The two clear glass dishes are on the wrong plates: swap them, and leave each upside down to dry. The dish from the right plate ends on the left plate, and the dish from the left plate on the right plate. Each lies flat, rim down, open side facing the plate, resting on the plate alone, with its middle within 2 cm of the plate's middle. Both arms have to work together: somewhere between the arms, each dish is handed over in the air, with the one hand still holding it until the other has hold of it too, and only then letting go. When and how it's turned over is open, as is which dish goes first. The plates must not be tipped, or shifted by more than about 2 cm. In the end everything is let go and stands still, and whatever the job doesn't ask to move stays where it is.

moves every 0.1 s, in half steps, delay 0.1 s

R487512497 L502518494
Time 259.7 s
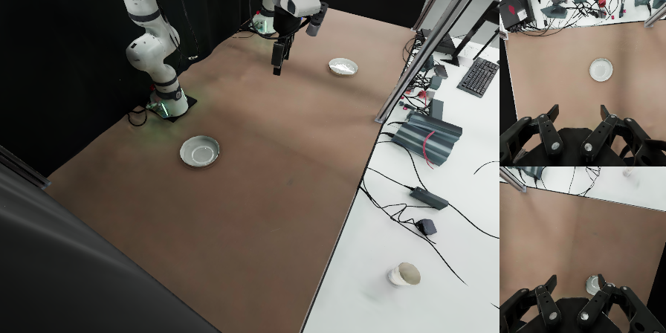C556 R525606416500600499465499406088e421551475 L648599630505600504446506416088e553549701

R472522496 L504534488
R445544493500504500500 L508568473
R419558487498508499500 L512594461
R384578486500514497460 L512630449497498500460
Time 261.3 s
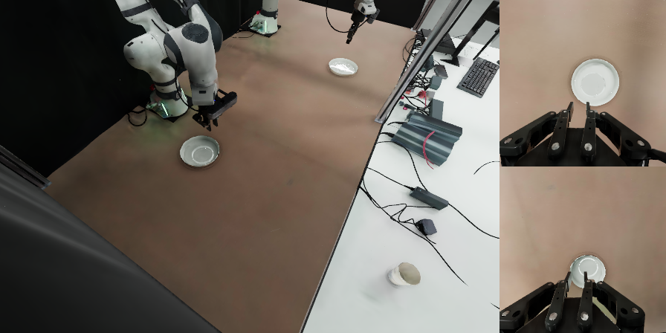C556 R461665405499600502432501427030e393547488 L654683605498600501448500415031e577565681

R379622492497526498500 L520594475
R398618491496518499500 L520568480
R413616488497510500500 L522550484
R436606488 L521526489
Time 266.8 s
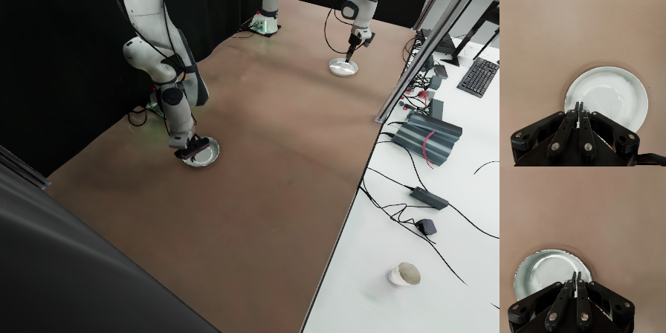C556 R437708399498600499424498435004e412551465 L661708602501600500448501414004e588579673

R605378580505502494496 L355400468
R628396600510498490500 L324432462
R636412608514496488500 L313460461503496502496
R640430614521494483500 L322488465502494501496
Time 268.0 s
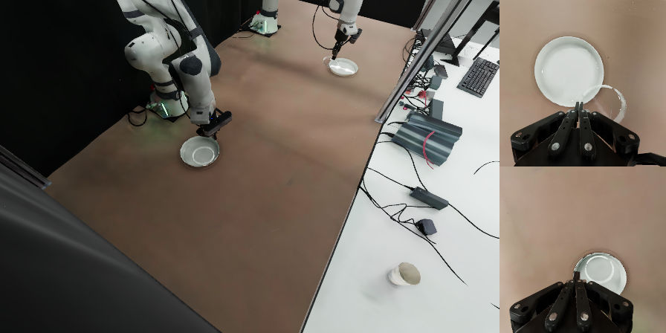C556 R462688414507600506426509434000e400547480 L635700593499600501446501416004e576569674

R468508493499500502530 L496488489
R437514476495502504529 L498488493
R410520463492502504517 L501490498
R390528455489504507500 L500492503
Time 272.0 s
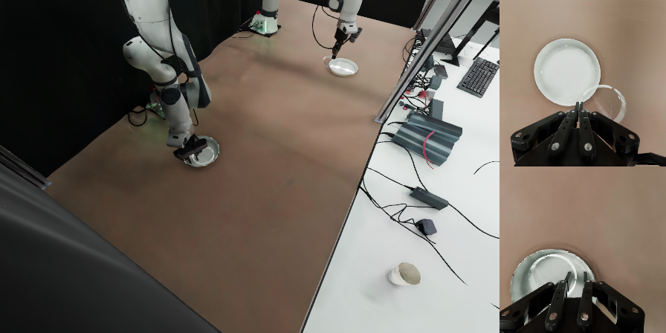C556 R436713401502600496418499443022e416553462 L634698592500600501446500416004e575568674

R510508497503502500486
R511506499503502500495
R511506499503502500495
R510508500503502500495
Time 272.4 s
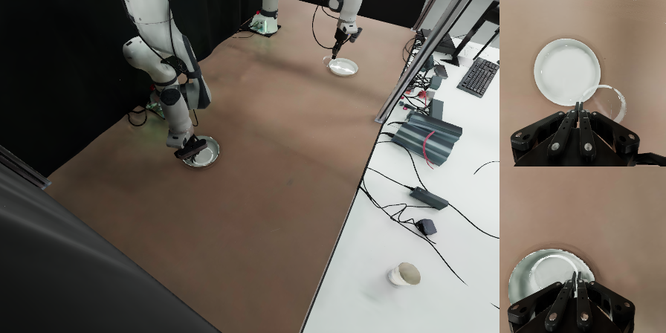C556 R436714401502600496418499443005e417553461 L634698592500600501446500416004e575568674

R510508500
R506508502
R505508504
R505508504
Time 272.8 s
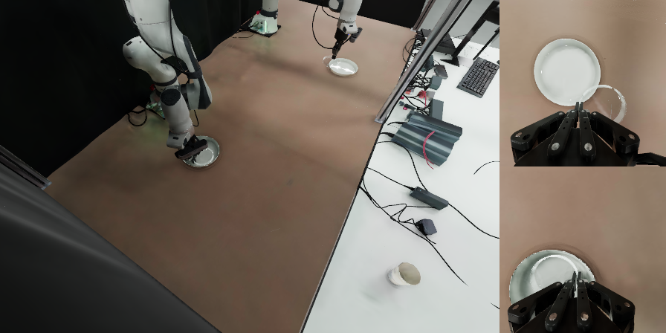C556 R437714400502600496418500443005e417553461 L634698592500600501446500416004e575568674

R504492505 L497488498
R502476507 L492474497
R502452507 L466468489
R503428510 L438464482500498500496
R521400522 L407490476
R541378535501504493495 L388514474502496501496
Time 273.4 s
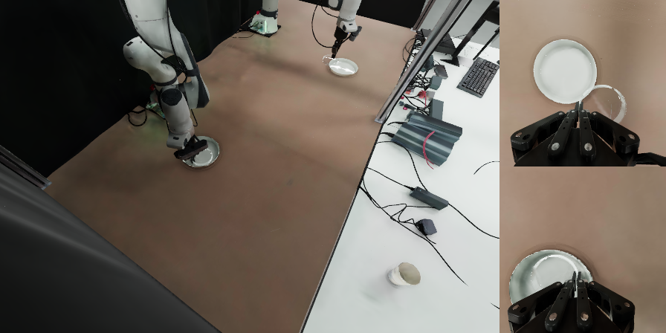C556 R436711399499600497419497442004e414552464 L631695590500600500447500415004e573567674

R583370562503504490495 L399542480
R612372584504502488495 L421558484
R636388606509496485495 L455562490
R643406616514492483495 L479562491
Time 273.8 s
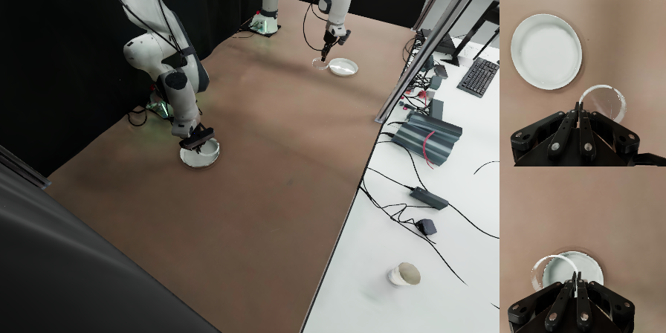C556 R447696404502600498418501442004e403548474 L615700587498600502448500414004e569566672

R643424622520492480495 L497560490
R643434622523492480495 L504558488
R642440621526490480495 L507548488499500494496
R642444621527486478495 L509542489498500493496
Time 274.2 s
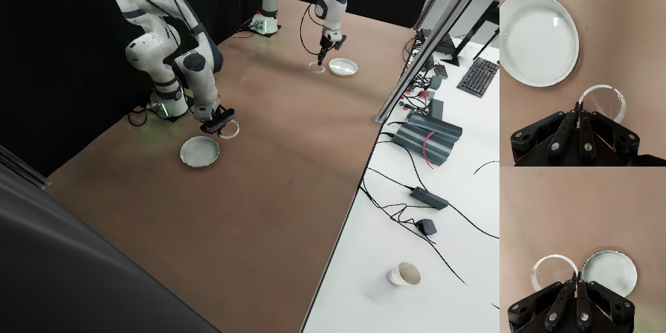C556 R470686420511599507422513439004e399547481 L613707587497600501449499414004e570568670

R639448624527484478495 L510532487498502493496
R638452623527484478495 L509528489501502493496
R634460624527484478495 L509522489501504493496
R634468624526484480495 L509518489501504493496
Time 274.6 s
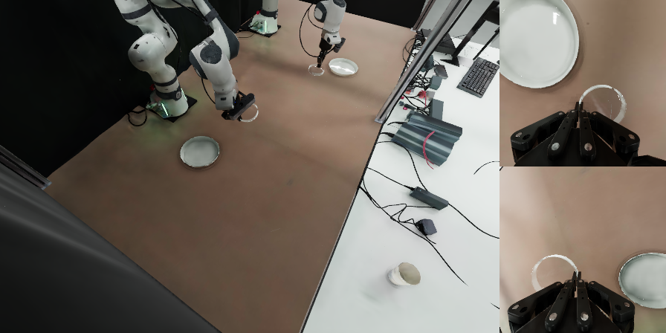C556 R492680438522595521429531437004e401547481 L613710587497600501450499413004e571569669

R631474625526484480495 L510514487501504493527
R631476628528482481495 L511514489501504493527
R629478631528482481495 L511496489501504493526
R629478631528482481496 L507476488499502494513
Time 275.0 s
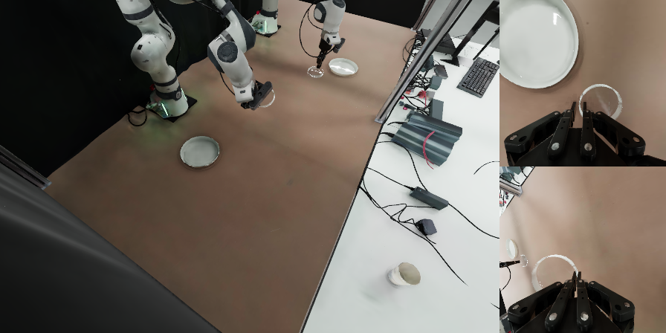C556 R512676457531588535438547437004e409548481 L613711587498600501450500414024e571570668

R626480634526484480495 L501438486
R624480637526484480495 L495402486
R620480642526484480496 L476356482492502504530
R616480644526482480496 L456322476483502512530
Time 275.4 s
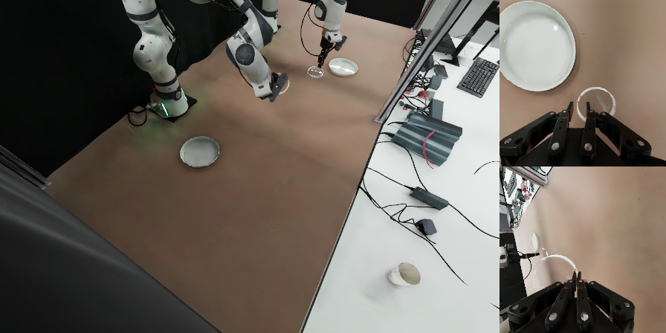C556 R531675478537579549449561440004e421550482 L614705584500600499449499414031e569568670

R613482648526482480496 L434306464470502522529
R610482649526484480496 L423306463461504528515
R603484648524484478496 L413320462457504530500
R597484646523486480496 L405334459455506531500
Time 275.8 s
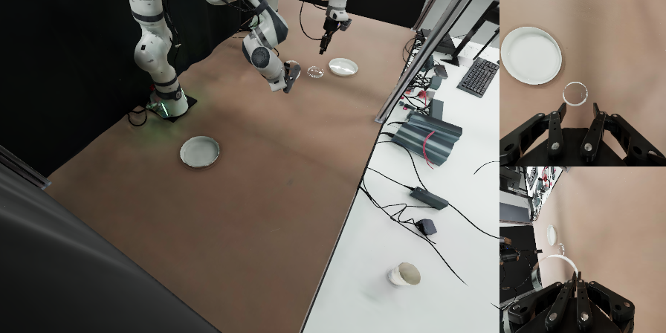C556 R548674500540568561460573445004e433554484 L607677574491598482451480415061e562559679

R585484635518488484496 L397350447457506530500
R574484623514490488496 L391362438455506528500
R560482605508494493496 L393386432460506525500
R551482591504496495496 L399406431463506522500
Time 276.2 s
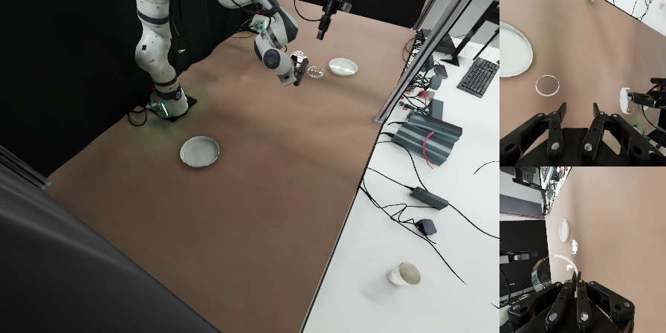C556 R559675521541559570469581450004e443559487 L593654563477589460456454423061e555553687

R541482568 L414436435473506515500
R532482553 L428456433481504508500
R521482532 L445474440488504506500
R513480515 L457486444491502505500
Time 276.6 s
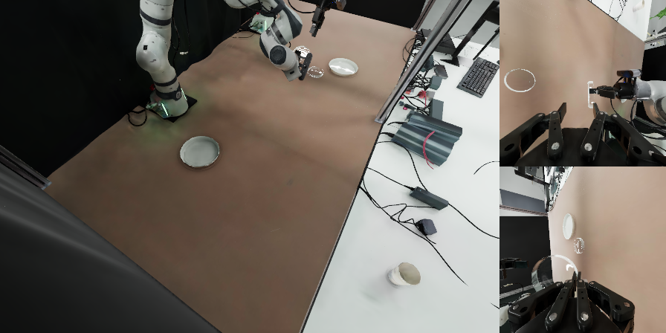C556 R565675532540558571472582450004e447562490 L580646554471582451458443430061e552552688

R508480506 L474494455494500505500
R506478502 L487498465494500505500
R505480504 L492498474495500506500
R505480504 L494496478496500505500
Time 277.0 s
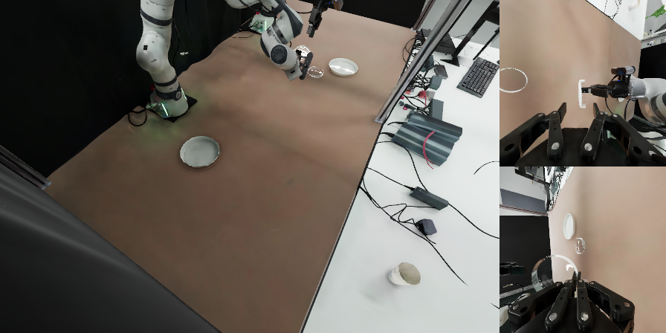C556 R566675533540558571472582449004e448563490 L577645550470581450458441431061e552552687

R502480504 L496492479496500505500
R500484503 L495492481495500504500
R496488502 L494494482
R494490498 L494496488
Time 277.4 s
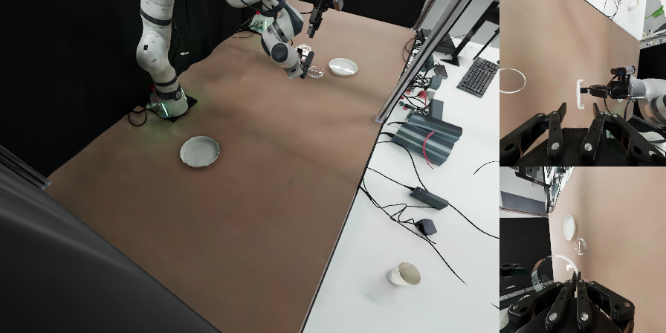C556 R567673533541558571471582450004e448563491 L577645549470580449459441431061e552553686

R492494497 L498498493
R492496497
R491500498
R491502498 L503500502
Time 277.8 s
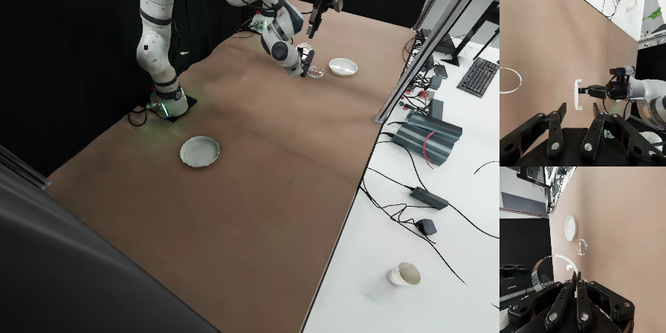C556 R567672533542558570471582450004e447562491 L576645547469579448460439431061e553553685

R493502499
R494502501
hold
hold
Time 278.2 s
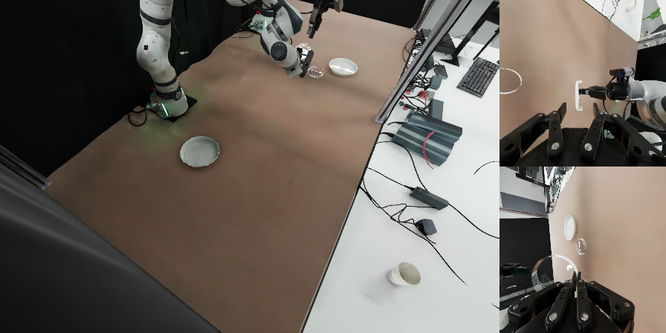C556 R566672533541558570470582450004e447562491 L576644547469579448460439432061e553553685

hold
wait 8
L495516491
L487532477
L481552462
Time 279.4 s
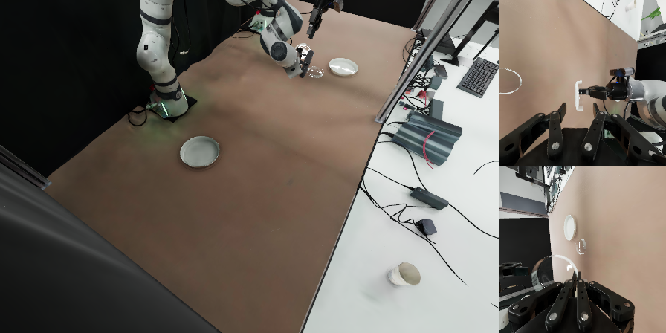C556 R566672533541558570470582450004e447562491 L576645547469579448459439432061e553554685

L475566450
L477562449
L481552452
L491530463
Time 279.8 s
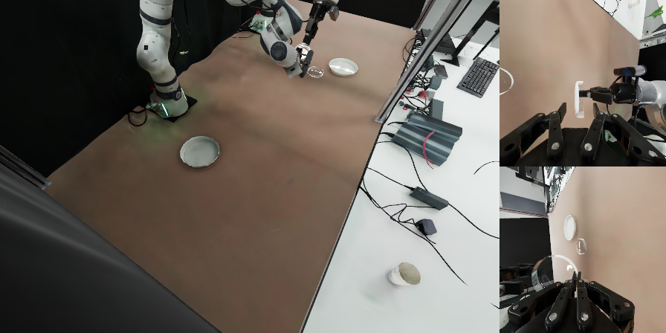C556 R566672533541558570470582450004e447562491 L572654543468579448460439432061e556556680

L498512473
L505500481
L505494486
L504494488501502496460
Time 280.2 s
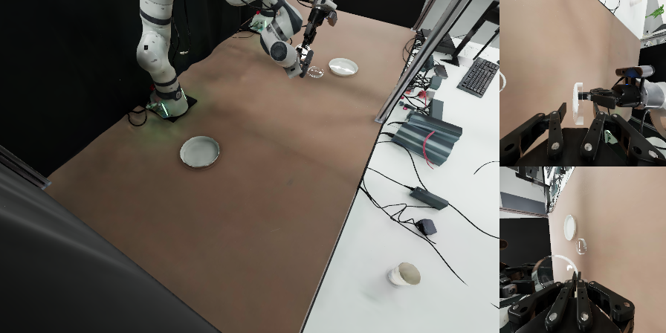C556 R566672533541558570470582450004e447562491 L571657540468579447461438432061e558558677

L502498491502502497460
L501502493503500500460
L500506497504498501460
L496502495503498502474
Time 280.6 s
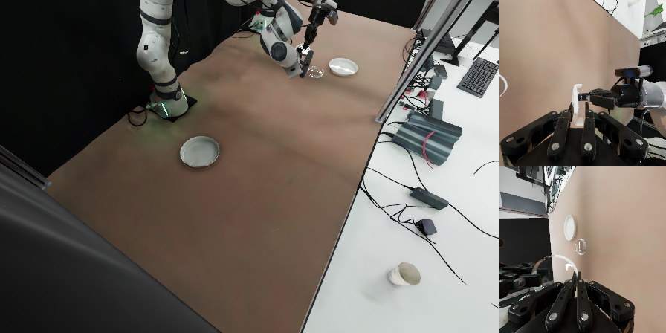C556 R566672532542558570471582450004e447562491 L572657539469579448458439432023e558558677

R499500507 L492498497500498503481
R499498507 L492498497500500503481
R499498507 L492496497500500503481
R499498507 L492496497
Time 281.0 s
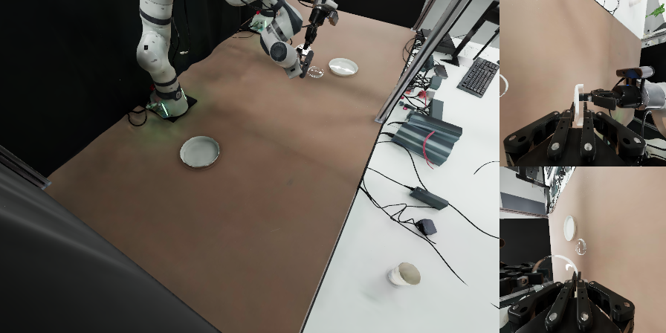C556 R566673532542558570471581450004e447562491 L572657539469580448459440432020e558559677

R499498507 L492496497
R499498507 L492496497
R501498508 L492496497
R501498508 L492496497
R501498508 L492496497
R501498508503500500526 L492496497
R501498508503500500526 L492496497
R501498508503500500526 L492496497
R502500504500500500515 L495496496
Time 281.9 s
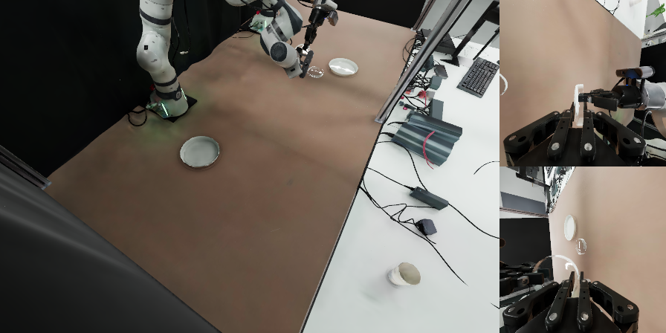C556 R566672533541558571471582450021e447562491 L572657539469580448459440432020e558559677

L498496499
L501494498
L501494498
L501494498
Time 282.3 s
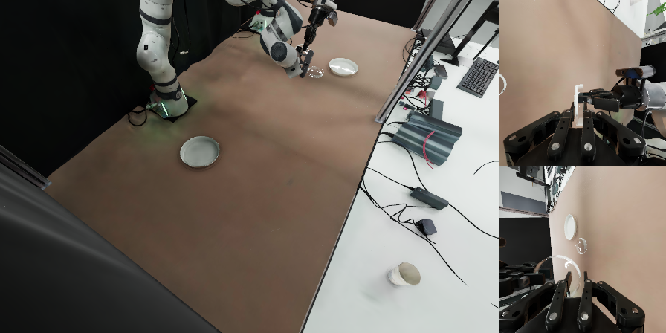C556 R566672533541557571471582450030e446562491 L571657539469580448459440432020e558559676

L500496500
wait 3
R494492488500502500510
R488480476500502500510
R474454455500502500509 L510500513
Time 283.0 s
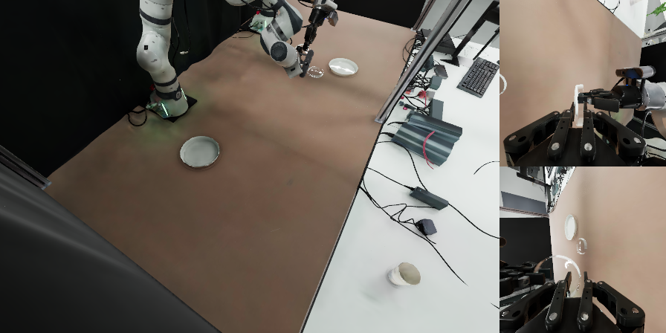C556 R566672533541557571471582451035e446561491 L572657539468580448459439432020e559559676

R459428435 L518508529
R443400420492500507500 L543522559504500498490
R431382413487498513500 L567532583508502493490
R430366420481500518520 L587540600523506480490
